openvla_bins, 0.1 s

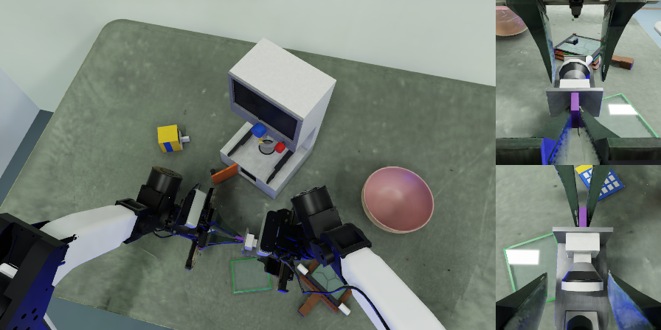R 35 166 718, -54 26 80, 23 -87 44, 48. L -24 151 728, 91 35 22, -23 88 -42, 6. Camera 787, -1 -42 -91

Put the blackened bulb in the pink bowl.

128 128 127 128 128 128 134 128 128 128 128 128 128 0
